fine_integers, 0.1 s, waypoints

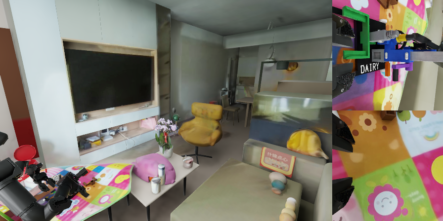R 450 -203 65, 50 -9 -86, -33 -94 -9, 47. L 362 113 73, 6 -86 -50, -100 -8 3, 29. Camera -243 -1218 1021, 89 39 -24, 41 -91 0
44962,-20257,6467,29781,-5500,8302,4674,36217,11300,7335,16651,-15061,9297,2920

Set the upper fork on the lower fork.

46806,-19111,6516,29848,-5990,8376,4736,36217,11303,7344,16628,-15040,9269,3078
